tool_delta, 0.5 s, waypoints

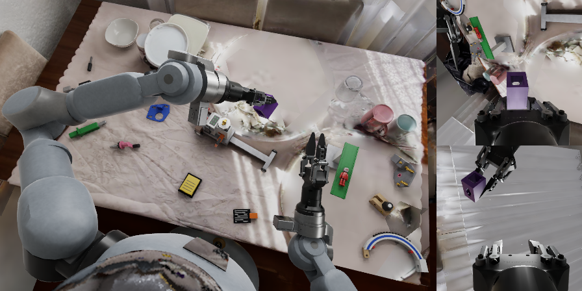R 244 650 261, 6 -44 90, 9 -89 -44, 49. L 138 684 384, 76 62 19, -61 57 55, 34. Camera 1011, 0 94 35, 100 0 0

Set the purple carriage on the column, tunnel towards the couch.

R500500500500500500499 L558655508436514522466
